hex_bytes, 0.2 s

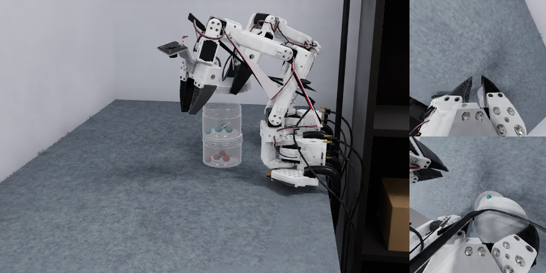R 57 231 1118, -39 87 -29, -18 24 95, 89. L -31 235 991, -27 96 1, -61 -18 77, 21. Camera 389, 0 28 96, 100 0 0

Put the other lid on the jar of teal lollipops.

7B97C88338347DD78D42D7FF7FF7FD7FC8077FDD2E
